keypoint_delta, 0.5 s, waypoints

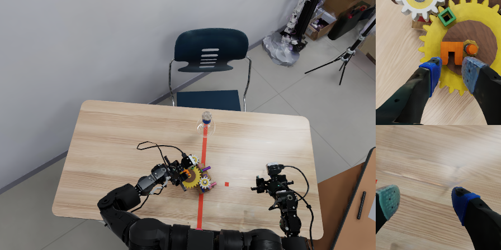R 329 1099 300, -10 77 63, 99 0 16, 50. L -6 1143 328, 41 87 27, 52 2 -85, 21. Camera 1249, 1 90 44, 100 -1 0

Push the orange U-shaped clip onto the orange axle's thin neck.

R500500500495500499504500501 L497499507491499514513500479
